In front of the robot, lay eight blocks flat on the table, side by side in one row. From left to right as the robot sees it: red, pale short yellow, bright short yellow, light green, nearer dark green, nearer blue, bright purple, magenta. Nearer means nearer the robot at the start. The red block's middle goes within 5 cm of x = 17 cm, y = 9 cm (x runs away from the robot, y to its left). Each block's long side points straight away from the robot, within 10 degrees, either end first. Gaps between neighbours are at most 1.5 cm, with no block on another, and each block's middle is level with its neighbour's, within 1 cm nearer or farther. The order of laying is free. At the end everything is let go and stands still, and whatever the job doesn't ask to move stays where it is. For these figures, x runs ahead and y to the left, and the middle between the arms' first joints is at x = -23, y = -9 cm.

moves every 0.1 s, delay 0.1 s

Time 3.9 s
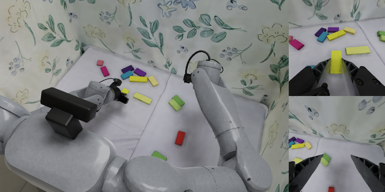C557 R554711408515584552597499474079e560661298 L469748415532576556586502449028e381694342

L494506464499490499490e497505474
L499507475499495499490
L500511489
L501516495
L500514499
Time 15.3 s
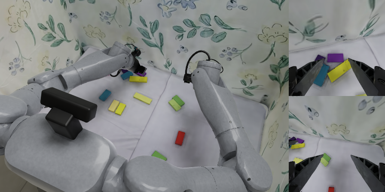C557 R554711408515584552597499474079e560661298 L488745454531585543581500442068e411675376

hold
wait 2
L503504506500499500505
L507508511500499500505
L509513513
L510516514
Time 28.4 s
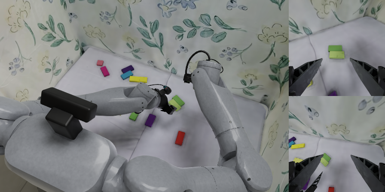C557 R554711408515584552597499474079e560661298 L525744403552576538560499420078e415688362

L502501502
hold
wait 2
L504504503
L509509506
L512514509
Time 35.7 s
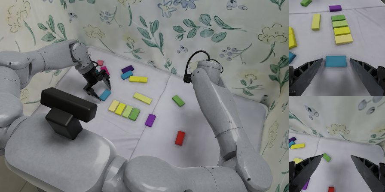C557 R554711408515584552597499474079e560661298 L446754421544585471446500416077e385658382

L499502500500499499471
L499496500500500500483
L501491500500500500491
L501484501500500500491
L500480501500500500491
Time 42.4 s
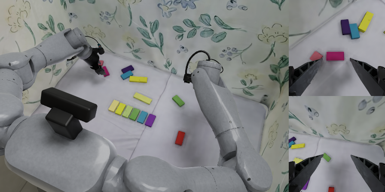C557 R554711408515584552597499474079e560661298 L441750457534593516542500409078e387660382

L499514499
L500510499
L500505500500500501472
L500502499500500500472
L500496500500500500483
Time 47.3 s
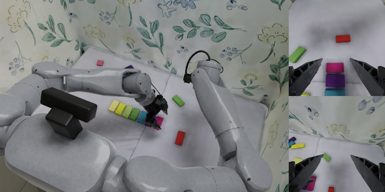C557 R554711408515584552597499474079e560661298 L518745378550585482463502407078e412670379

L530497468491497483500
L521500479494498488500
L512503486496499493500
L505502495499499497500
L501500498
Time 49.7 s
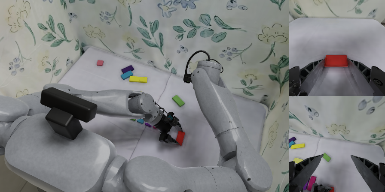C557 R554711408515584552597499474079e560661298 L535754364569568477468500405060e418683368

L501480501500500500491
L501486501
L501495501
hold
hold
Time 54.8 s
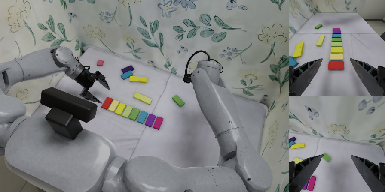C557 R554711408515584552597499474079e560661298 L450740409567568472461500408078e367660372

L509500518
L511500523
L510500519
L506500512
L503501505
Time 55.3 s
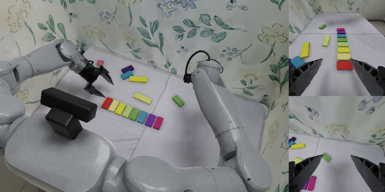C557 R554711408515584552597499474079e560661298 L453740417568568471461500408078e374662375

L501501502
hold
hold
hold
hold
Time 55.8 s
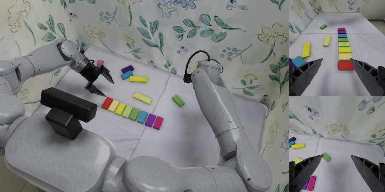C557 R554711408515584552597499474079e560661298 L454740418568568472461500408078e376662376

hold
hold
hold
hold
hold
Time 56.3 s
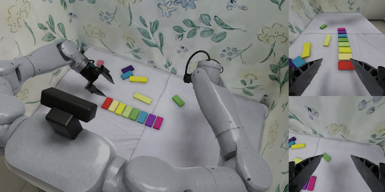C557 R554711408515584552597499474079e560661298 L454740418568568472461500408078e376662376

hold
hold
hold
hold
hold
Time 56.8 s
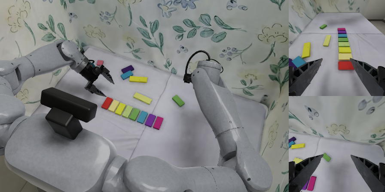C557 R554711408515584552597499474079e560661298 L454740418568568472461500408078e376662376

done
